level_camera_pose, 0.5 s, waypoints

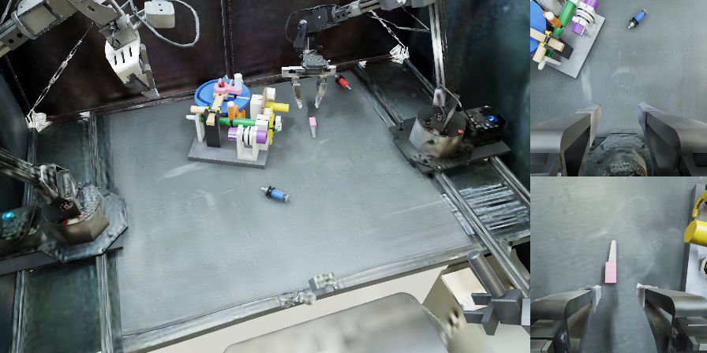R 123 808 1013, 3 85 -52, -100 -2 -8, 40. L -222 514 696, 36 93 10, 29 -1 -96, 34. Camera 864, 0 74 67, 100 0 0
R531702503503585448400498492040 L444629424536593510529499404034

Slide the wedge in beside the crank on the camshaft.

R532705503503584445400499494040
